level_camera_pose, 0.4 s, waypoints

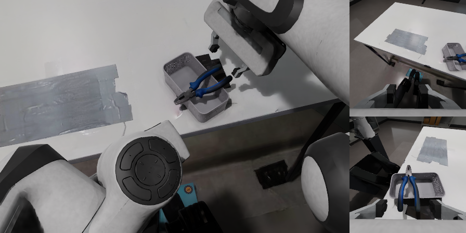R 114 715 531, -41 86 -30, -56 2 83, 71. L -93 628 236, -24 91 34, 81 0 58, 37. Camera 837, 0 88 47, 100 0 0
R529679383459586470444502583071 L477657309476591534581500558037

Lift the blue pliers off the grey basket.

R522690378460587473444500583075
